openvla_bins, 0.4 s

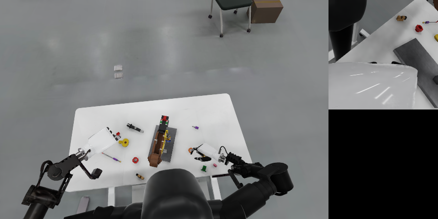R 176 281 1120, -72 58 39, -61 -79 4, 27, tips -57 133 184, -66 178 196, -55 135 143, -77 133 138, -98 136 136. L -225 139 845, 10 8 99, 90 -44 -6, 24, tips 24 135 191, 31 178 202, 30 137 150, 52 135 148, 72 138 148. Camera 1229, -2 -50 -87

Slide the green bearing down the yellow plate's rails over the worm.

167 162 148 155 171 48 92 128 128 128 128 128 128 128 128 128 128 128 128 128 128 128 128 128 128 128 128 128 85 128 128 128 128 128 128 128 128 128 128 128 128 128 128 128
